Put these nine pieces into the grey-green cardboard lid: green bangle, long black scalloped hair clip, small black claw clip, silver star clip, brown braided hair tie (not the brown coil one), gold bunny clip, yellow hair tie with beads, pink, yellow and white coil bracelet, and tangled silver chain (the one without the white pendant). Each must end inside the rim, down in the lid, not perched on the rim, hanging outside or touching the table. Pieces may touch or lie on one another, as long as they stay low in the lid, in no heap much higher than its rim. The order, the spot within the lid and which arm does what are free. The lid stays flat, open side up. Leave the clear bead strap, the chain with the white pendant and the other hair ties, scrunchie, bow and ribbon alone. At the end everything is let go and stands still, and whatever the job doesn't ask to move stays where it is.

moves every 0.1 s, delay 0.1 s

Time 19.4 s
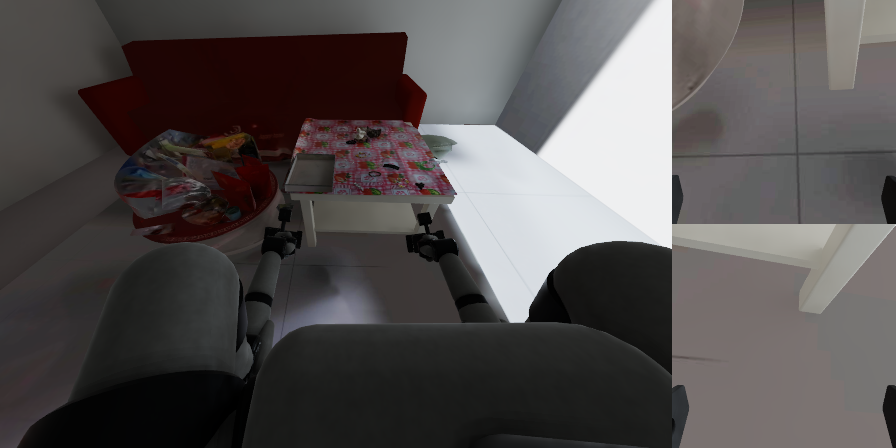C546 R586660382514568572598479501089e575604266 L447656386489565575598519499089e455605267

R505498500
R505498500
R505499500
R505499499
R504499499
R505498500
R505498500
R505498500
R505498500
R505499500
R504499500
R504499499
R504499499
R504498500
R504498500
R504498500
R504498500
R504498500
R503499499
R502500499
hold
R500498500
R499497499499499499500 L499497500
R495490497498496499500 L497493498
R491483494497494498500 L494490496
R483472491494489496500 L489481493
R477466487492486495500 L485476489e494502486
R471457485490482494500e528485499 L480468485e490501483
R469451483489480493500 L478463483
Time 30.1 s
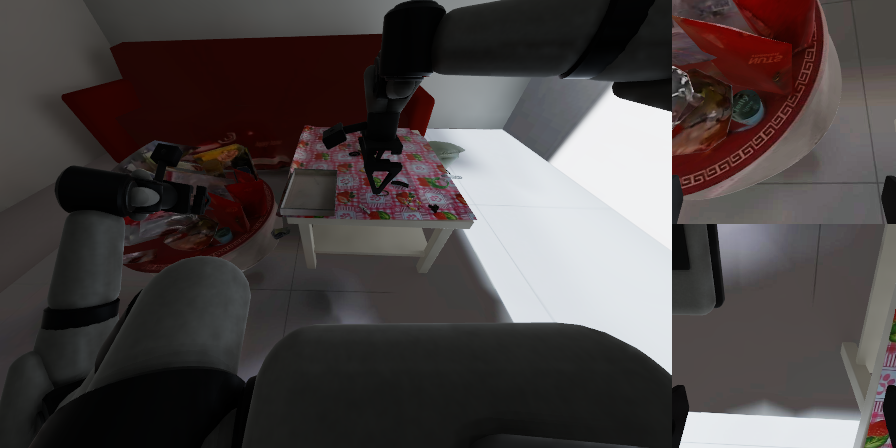C546 R520566346500600499501501600089e579503289 L403585359491565575598519496089e418587253

B519502500
B519502500
B519502500
B519502500
B519502500
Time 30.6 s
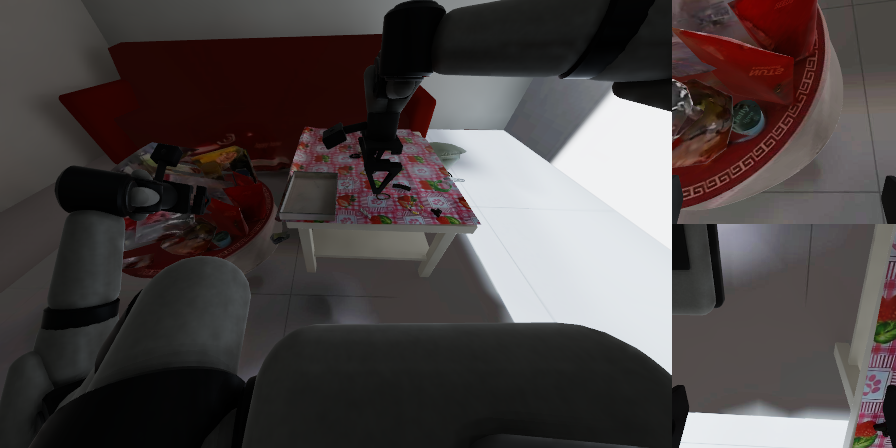C546 R519568348500600499499501600089e580505293 L402587359489565575598519498089e419589253

B519502500
B519501500
B519501500
B519501500
B519502500
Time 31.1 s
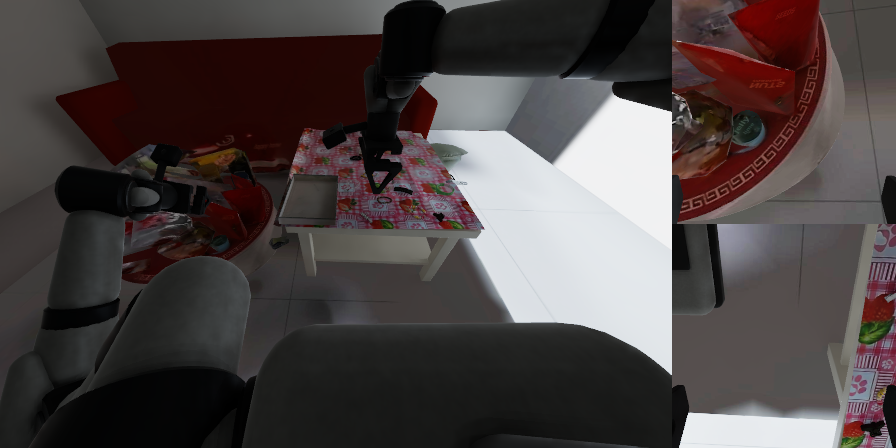C546 R523566350500600499500501600089e583503294 L406584361490565575598519498089e422587255

B519502500
B519502500
B519502500
B519502500
B519502500
